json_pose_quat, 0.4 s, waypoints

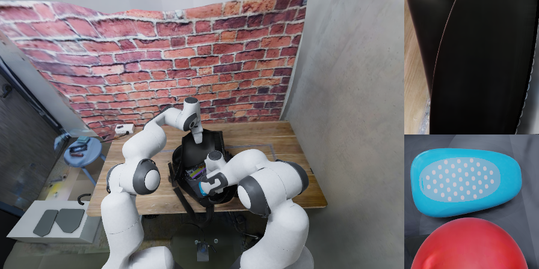R 450 -67 101, 0 0 -100, 96 28 0, 77. L 678 38 274, 0 0 -100, -96 -28 0, 66. Camera -71 -5 1165, 65 0 -76, -4 -100 -3
{"right": {"position": [0.450, -0.067, 0.101], "rotation": [0.001, -0.602, -0.799, -0.001], "gripper": 0.077}, "left": {"position": [0.678, 0.038, 0.274], "rotation": [0.000, -0.801, 0.599, 0.002], "gripper": 0.066}}

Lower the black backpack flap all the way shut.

{"right": {"position": [0.450, -0.072, 0.159], "rotation": [0.002, -0.609, -0.793, 0.001], "gripper": 0.078}, "left": {"position": [0.678, 0.038, 0.273]}}
